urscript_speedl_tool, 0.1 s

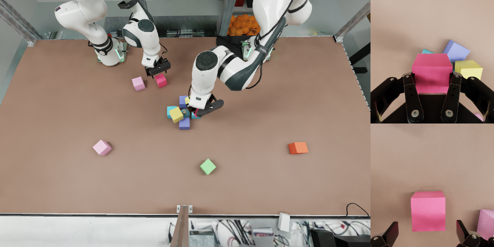R -182 853 632, 0 100 0, -89 0 -45, 88. L 59 753 343, -1 100 -2, -89 -2 -45, 54. Camera 935, -2 94 33, 100 2 0

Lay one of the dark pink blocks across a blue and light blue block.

speedl(in_tool([0.000, 0.000, 0.000, 0.00, 0.00, 0.00]), a=5) # right
rq_move(0) # right
speedl(in_tool([-0.023, 0.031, 0.112, 0.01, 0.03, 0.01]), a=5) # left
rq_move(217) # left
